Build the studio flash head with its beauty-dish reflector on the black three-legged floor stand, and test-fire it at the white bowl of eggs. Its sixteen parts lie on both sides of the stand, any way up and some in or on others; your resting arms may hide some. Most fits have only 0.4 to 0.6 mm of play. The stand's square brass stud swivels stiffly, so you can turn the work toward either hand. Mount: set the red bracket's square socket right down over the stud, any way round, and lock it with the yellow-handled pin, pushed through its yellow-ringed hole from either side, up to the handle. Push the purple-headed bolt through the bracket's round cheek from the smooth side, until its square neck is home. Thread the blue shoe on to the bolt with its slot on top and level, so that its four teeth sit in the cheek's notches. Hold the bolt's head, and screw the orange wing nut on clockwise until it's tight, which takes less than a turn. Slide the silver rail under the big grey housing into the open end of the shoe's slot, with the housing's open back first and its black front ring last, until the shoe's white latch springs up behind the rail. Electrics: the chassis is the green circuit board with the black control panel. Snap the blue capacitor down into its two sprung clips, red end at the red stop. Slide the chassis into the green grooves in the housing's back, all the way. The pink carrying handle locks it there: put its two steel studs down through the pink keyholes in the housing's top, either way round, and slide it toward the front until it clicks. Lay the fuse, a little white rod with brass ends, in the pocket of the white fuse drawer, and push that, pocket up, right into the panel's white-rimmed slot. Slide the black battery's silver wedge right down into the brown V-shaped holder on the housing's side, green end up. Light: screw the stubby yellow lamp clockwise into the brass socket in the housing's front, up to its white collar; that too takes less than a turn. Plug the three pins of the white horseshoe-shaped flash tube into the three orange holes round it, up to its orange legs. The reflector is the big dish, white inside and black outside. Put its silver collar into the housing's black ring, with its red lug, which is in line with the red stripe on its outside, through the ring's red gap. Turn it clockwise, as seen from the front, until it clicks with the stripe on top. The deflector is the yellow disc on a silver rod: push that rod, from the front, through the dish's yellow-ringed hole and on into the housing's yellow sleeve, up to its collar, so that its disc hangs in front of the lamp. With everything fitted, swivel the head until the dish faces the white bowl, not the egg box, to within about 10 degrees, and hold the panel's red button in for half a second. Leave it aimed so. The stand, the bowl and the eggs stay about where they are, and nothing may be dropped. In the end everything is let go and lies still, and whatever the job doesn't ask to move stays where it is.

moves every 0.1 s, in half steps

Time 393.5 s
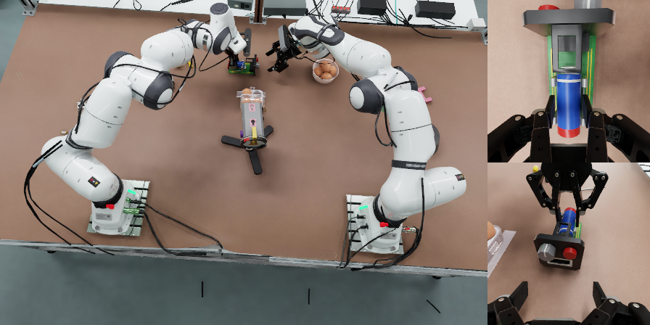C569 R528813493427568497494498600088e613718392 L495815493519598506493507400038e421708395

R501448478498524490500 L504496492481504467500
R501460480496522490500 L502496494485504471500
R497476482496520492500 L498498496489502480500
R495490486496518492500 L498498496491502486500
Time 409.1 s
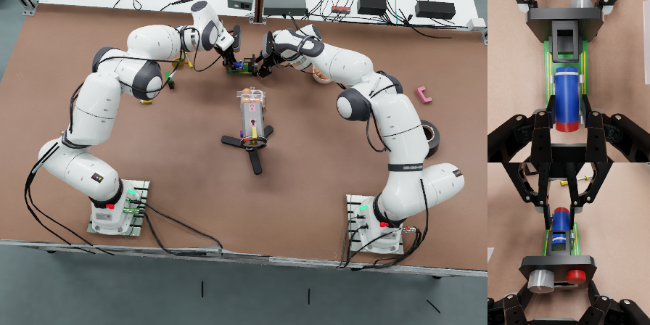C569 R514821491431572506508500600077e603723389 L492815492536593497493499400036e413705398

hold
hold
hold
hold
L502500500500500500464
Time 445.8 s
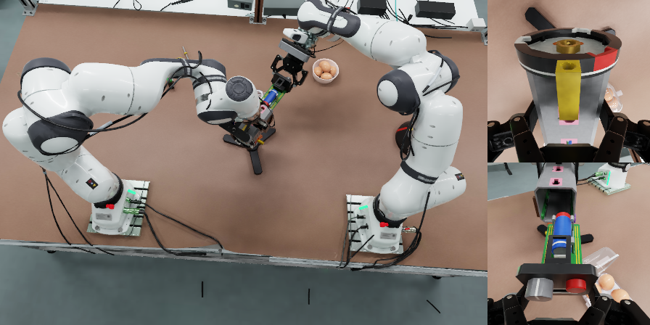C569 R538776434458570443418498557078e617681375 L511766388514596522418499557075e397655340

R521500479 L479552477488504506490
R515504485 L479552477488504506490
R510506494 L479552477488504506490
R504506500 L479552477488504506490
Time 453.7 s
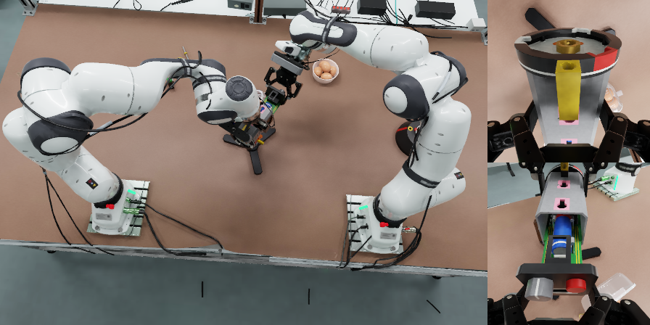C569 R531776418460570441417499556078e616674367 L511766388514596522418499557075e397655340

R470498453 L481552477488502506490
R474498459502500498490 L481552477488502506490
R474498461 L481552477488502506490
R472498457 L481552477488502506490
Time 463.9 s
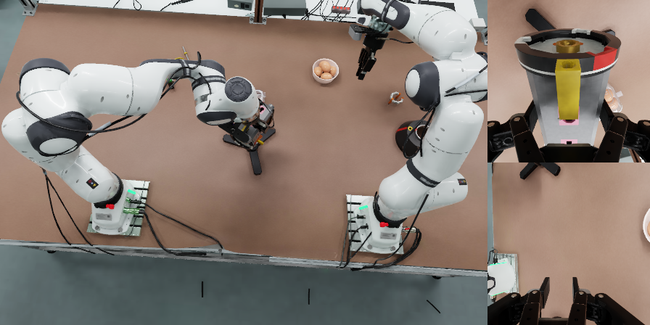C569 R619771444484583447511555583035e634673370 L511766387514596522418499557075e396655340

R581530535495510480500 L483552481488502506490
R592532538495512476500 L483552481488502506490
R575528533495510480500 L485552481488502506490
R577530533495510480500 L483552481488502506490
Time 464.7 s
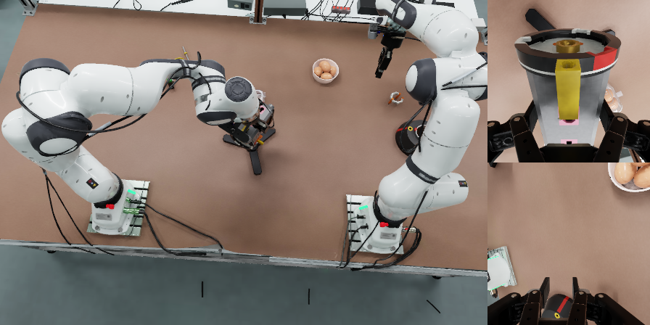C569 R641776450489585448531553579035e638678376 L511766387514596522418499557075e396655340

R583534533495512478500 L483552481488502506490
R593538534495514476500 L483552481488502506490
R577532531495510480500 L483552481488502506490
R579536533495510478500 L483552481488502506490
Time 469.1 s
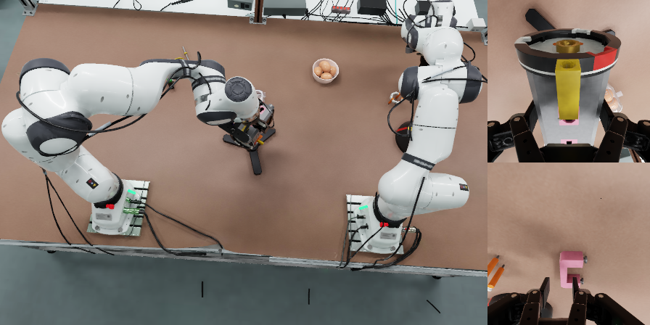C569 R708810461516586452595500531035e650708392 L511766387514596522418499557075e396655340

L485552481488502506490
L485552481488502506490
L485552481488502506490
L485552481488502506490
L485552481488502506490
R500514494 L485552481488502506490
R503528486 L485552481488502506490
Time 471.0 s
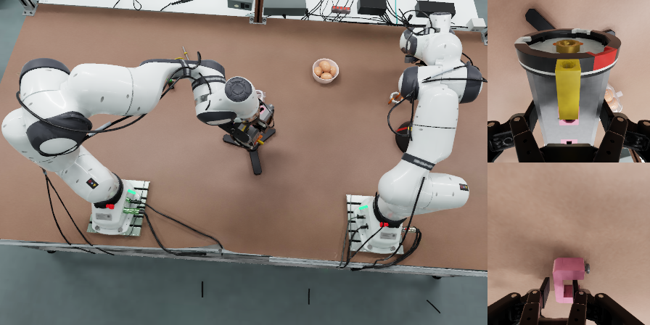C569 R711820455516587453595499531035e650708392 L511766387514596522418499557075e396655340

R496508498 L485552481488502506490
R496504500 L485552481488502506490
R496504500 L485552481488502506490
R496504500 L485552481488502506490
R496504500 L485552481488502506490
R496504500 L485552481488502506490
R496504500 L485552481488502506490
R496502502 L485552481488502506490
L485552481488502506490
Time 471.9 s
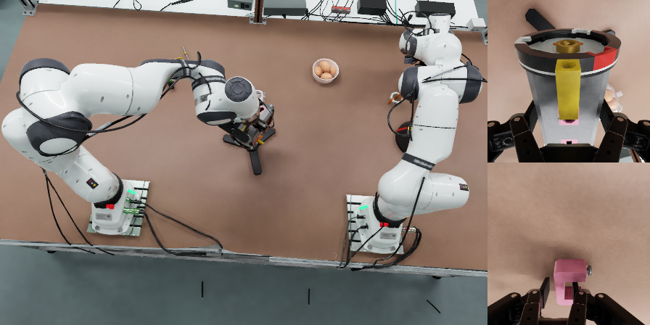C569 R710820455516587453595499531035e650708392 L511766387514596522418499557075e396655340

L485552481488502506490
L485552481488502506490
R500500500500500500465 L485552481488502506490
R500500500500500500465 L485552481488502506490
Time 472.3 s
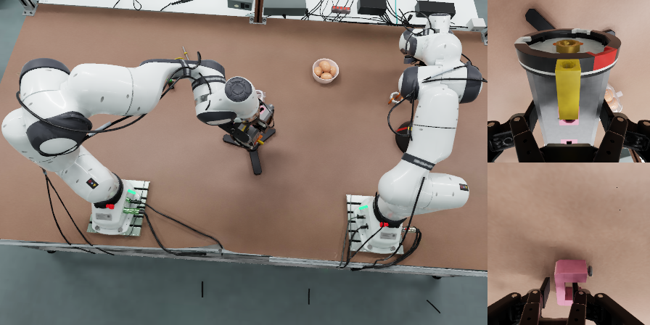C569 R710820455516587453595500531027e650708392 L511766387514596522418499557075e396655340

R500500502500500500466 L485552481488502506490
R500500502500500500481 L485552481488502506490
R500500502500500500487 L485552481488502506490
R500500502500500500487 L485552481488502506490
R500500502500500500487 L485552481488502506490
L485552481488502506490
L485552481488502506490
L485552481488502506490
L485552481488502506490
L485552481488502506490
L485552481488502506490
L485552481488502506490
L485552481488502506490
L485552481488502506490
L485552481488502506490
L485552481488502506490
L485552481488502506490
L487544485490502506490
L490534488492502504490
L492526490494502504490
L494518494496502502490
L496508496498500502490
L498500500500500500490
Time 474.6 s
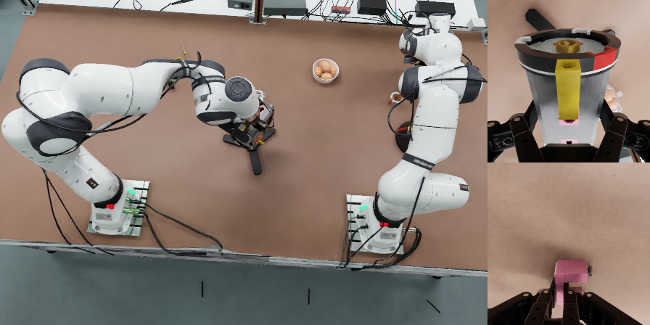C569 R710820455516587453595500531013e651708392 L511766387514596522418499557075e396655340

L498500500500500500514
L498500500500500500514
L498500500500500500514
L500500500500500500511
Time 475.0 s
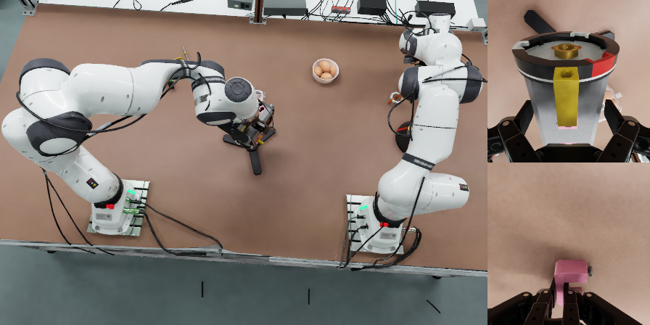C569 R710820455516587453595500531013e651708392 L510767387514597522418499557089e396655340

L504494500
L508490500
L508490500
L508490502
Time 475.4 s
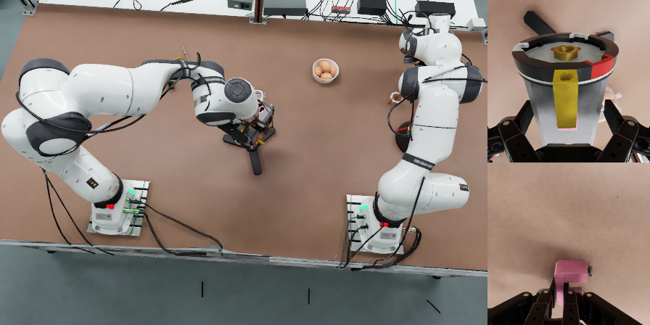C569 R710820455516587453595500531013e651708393 L510766387514597522418498557088e396655339

L506492502
L506496502
L504500502
hold
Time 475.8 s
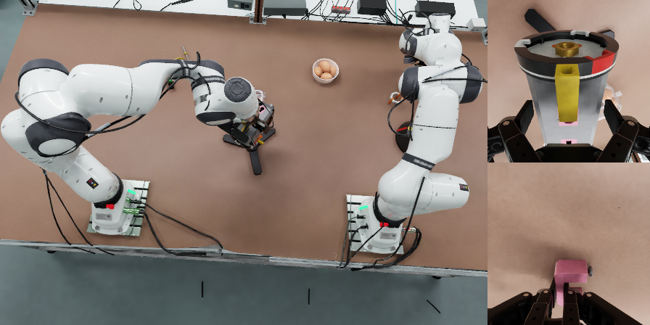C569 R710820455516587453595500531013e651708392 L510765387514596523418499557088e396655339

hold
R502474498 L500486496
R502450498 L498468492
R496430498504512502490 L493446486
R490416496508526504490 L485430481
R474412495512540508490 L483414481500492494460
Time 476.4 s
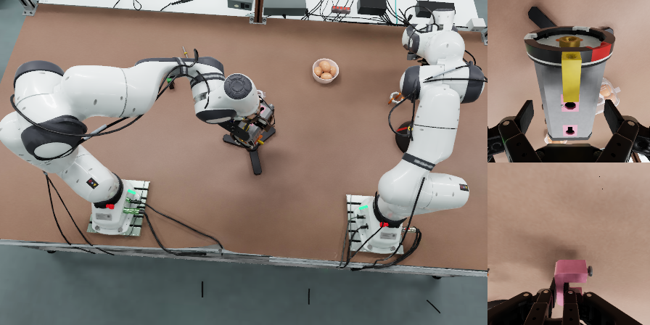C569 R711814456515587452597498526013e651706392 L511759387515596523417499556088e394654336

R458414496515548513490 L483404485503484486460
R444424494515550515490 L488402498505476482460
R436430495513548515490 L490404510505472478474
R436444495511540514490 L491422514503474482490
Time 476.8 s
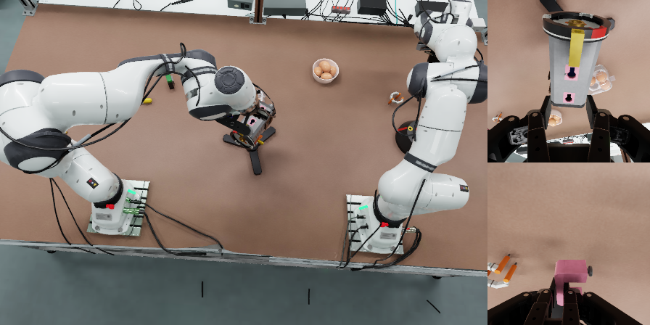C569 R706804456501589455600500503013e653700389 L511744388521593529413505548047e388653329

R428448493511538514490 L499430526501474480500
R421452489509538516490 L507432536501474480500
R415450485509538516490 L518430543501474478500
R405446484507538518490 L526428553501476476500
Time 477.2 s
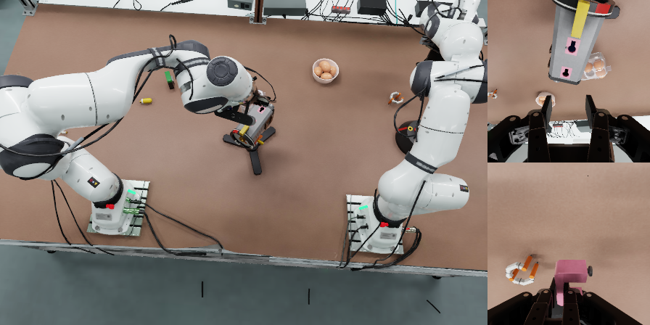C569 R699799456491590458599504486013e653696387 L512733394526590535408512537046e385653326

R399442482507538518490 L532430559501478474500
R393442482505538518490 L535432565503478476500
R387442483505538518490 L539438568503478476500
R383442481503540520490 L543442574503478476500
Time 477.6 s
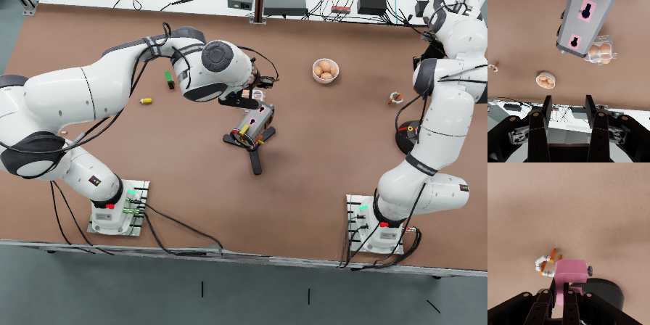C569 R688792456479590462595508468013e651690384 L515722403532586540406523527046e386653327

R383442481503538520490 L549448576501480476500
R381442479503538520490 L557458580499482474500
R379442479501538520490 L564468585499482474500
R377440477501538522490 L568472589499482474500
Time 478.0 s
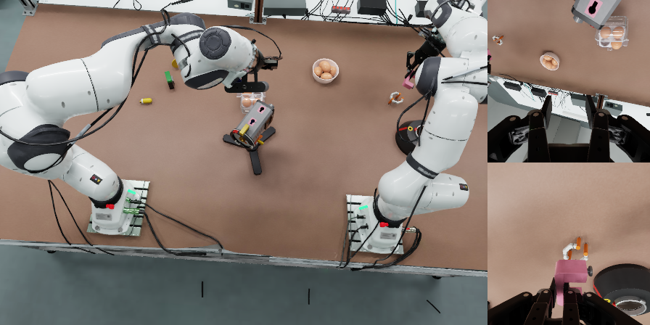C569 R675786456467588466587513452013e649684380 L519713413538580546407533518046e388653330

R403452478501528518490 L557486566497488480500
R403454478501528518490 L559492562497488480500
R399452478501530518490 L559496562497488478500
R385448481499534520490 L561494568497484476500
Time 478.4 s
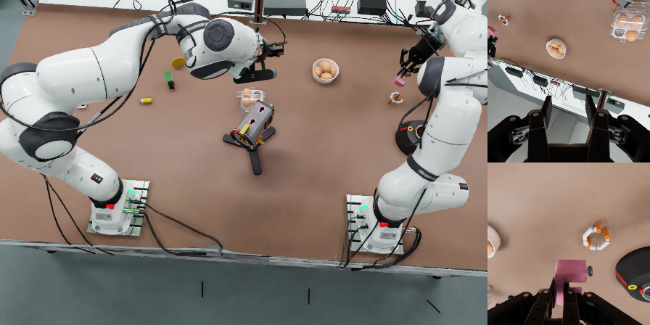C569 R664781455458585469579517441013e647680376 L525710422542576549410542512046e391654336

R405456480501526518490 L552500556497490480500
R401452480499526518490 L550506552497490482500
R399452480499528520490 L550512550497490480500
R387448481497532522490 L552514552497488478500
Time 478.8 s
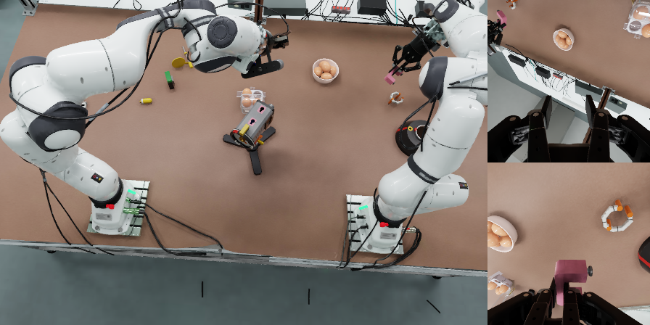C569 R653777455450582472571520432013e646676373 L529709429545572552413550506046e394655342

R407456480499526518490 L546514540497492482500
R405452480499526518490 L542518538495494484500
R399450480499528518490 L540522536497494486500
R389448483497532520490 L538524536497494484500
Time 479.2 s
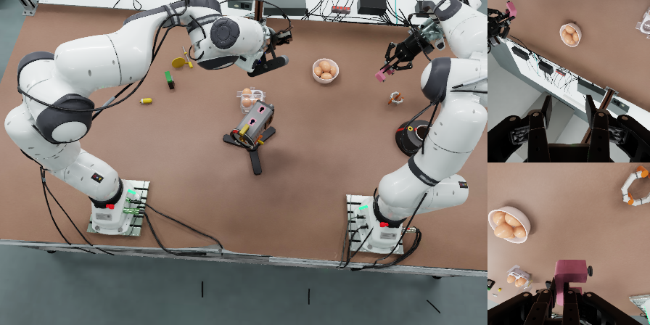C569 R642772454442577475561521424013e644672369 L533710433548569554417556502046e396656346

R409458482499526516490 L533522531497496486500
R407456482499526518490 L533524527498496488500
R403456482497528518490 L531526527498498490500
R393450484495530520490 L533526525498498492500
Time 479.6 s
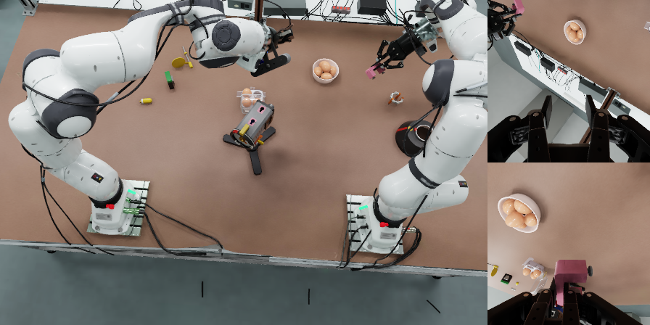C569 R631767453435572478552522417013e643669365 L535712436549567555419559500046e398657349

R413458484497524516490 L531524521498500492500
R411456482497526518490 L531524519
R407454482495528518490 L531526517
R397452482493530522490 L531526517
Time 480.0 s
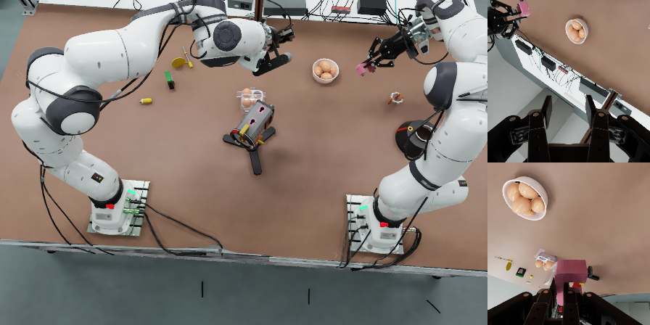C569 R619763453428567481542521412013e641667361 L536714438550567555420561499046e399658351

R415460481497524516490 L531524515
R413458482495524518490 L528520511
R409454482493526518490 L526518507
R399448482491530522490 L524516505
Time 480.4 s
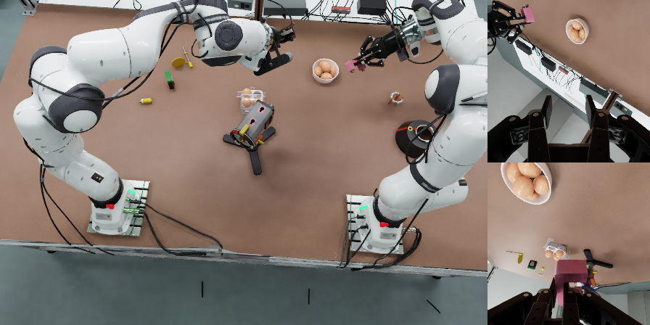C569 R608758453422560485532519407013e640664358 L537715439550567555421561499046e399659353

R419458481493524516490 L522516505
R417456479493524516490 L520516505
R415454479491526518490 L518516505
R403450480489530522490 L514512503
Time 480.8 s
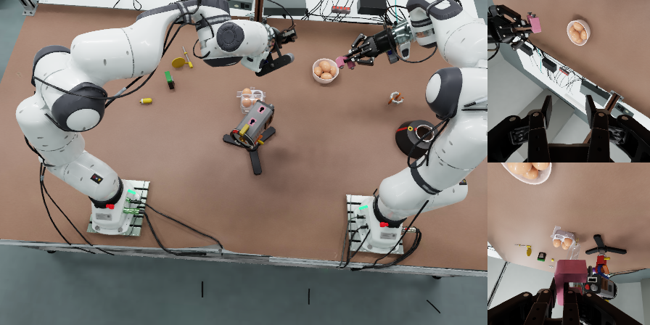C569 R597753453416553489523516404013e639662355 L539716439551566555421561499046e401659354

R423458479491524518490 L508506504
R423458477491524518490
R419454477489524520490 L498494500
R409450480485528523490 L496494498
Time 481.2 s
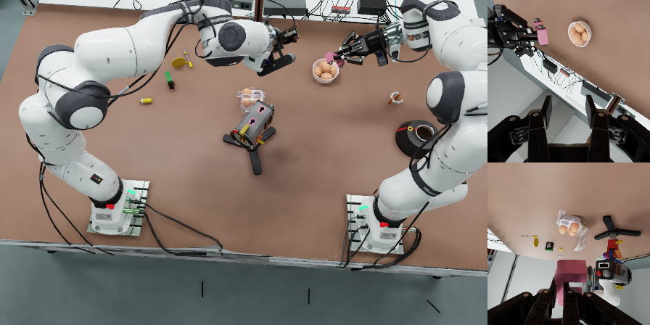C569 R585749452411545493514511402013e637661352 L540717440552566554422562499046e402660355

R427460479489522516490 L496496498
R427460477487522517490 L494498496
R423456477485524519490 L494498496
R415450479483526523490 L494498496
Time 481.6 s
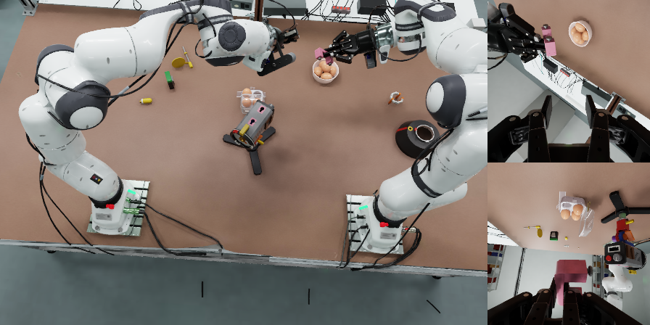C569 R574744452407537496506505400013e636660350 L540717440552566554422562499046e402660355

R409448476481526525490 L494498496
R411450476481526523490 L494498496
R431458477483522519490 L494498496
R441462476485520517490 L494498496
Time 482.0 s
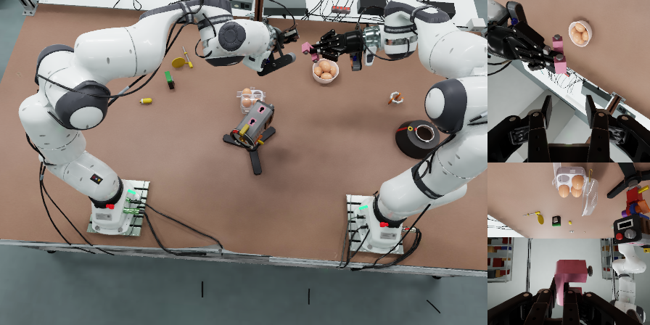C569 R561738451404527500499496400013e634659347 L540717440552566554422562499046e402660355

R453464478485518515490 L494500496
R461470482487518513490 L494500496
R467474481488516512490 L494502498
R471476481490516510490 L494502498
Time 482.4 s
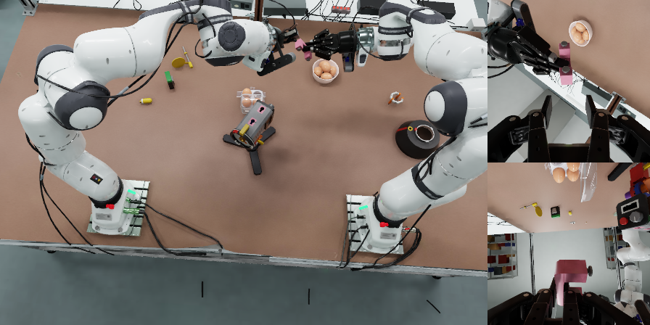C569 R554734450402521503495490401013e633659346 L540716440552566554422562500046e401660355

R477478481490514508490 L496504498
R481480483492514506490 L496502498
R485480483492514506490
R485482483492514506490
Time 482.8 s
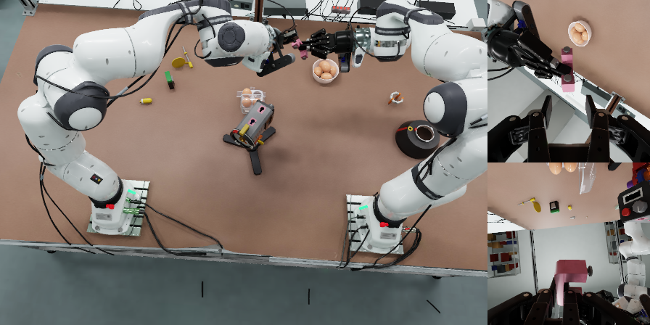C569 R551733450402518504494487401013e633659346 L540716439552566554421562500046e401660355

R485482481492514506490
R485484481492514506490
R491486480494512504490
R497488482494510502490
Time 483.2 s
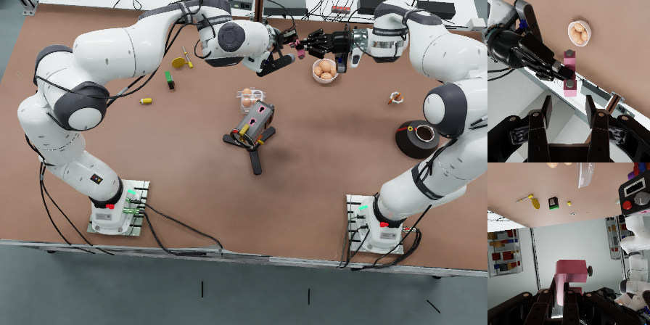C569 R548732450401515505493485401013e632658346 L539717439551566555421562499046e401660355

R501490484496510502490
R503490484496510502490
R503490484498510502490
R503490484498510502490
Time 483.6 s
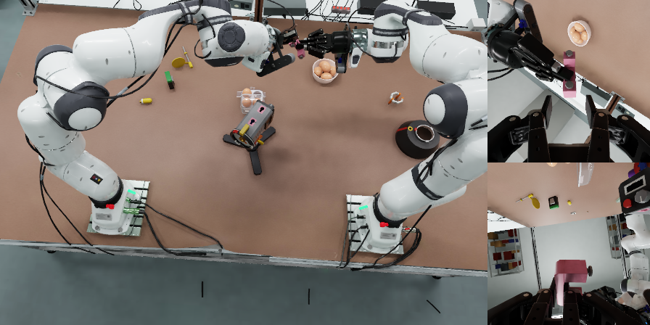C569 R548731450401515506492484402013e632658345 L539717439551566555421562499046e401660355

R503494482498508500490
R503496482498506500490
R502500488
R502502494
